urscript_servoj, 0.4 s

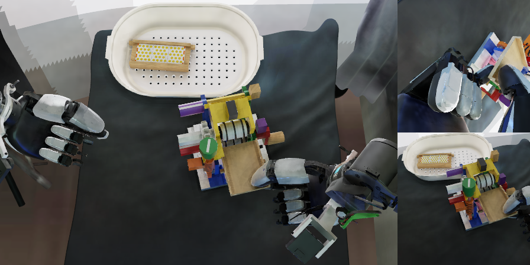R joints -13 -55 48 -2 -69 75, 356 -51 113, 31 90 -31, 6 31 95, 5, tips 17 89 77, 17 59 80, 20 76 14, 36 76 4, 53 77 -6. L joints 15 -50 86 -41 75 -12, 396 205 189, 44 -90 -1, -8 -2 -100, 19, tips 43 -93 60, 38 -47 63, 22 -65 6, 36 -66 -10, 51 -64 -22. Camera 148 15 843, 36 5 -93, 8 -100 -2
servoj([-0.2192, -0.9632, 0.8448, -0.0321, -1.2033, 1.3004]) # right
rq_move(242) # right
set_thumb([0.017, 0.089, 0.077]) # right
set_index([0.017, 0.059, 0.080]) # right
set_middle([0.020, 0.076, 0.014]) # right
set_ring([0.036, 0.076, 0.004]) # right
set_little([0.053, 0.077, -0.006]) # right
servoj([0.2604, -0.8689, 1.5084, -0.7167, 1.3093, -0.2098]) # left
rq_move(204) # left
set_thumb([0.043, -0.093, 0.060]) # left
set_index([0.038, -0.047, 0.063]) # left
set_middle([0.022, -0.065, 0.006]) # left
set_ring([0.036, -0.066, -0.010]) # left
set_little([0.051, -0.064, -0.022]) # left

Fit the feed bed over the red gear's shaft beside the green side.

servoj([-0.2093, -0.9744, 0.8476, -0.0403, -1.2166, 1.3079]) # right
rq_move(255) # right
servoj([0.2569, -0.8811, 1.5172, -0.7130, 1.3168, -0.2091]) # left
rq_move(206) # left
set_index([0.038, -0.046, 0.063]) # left
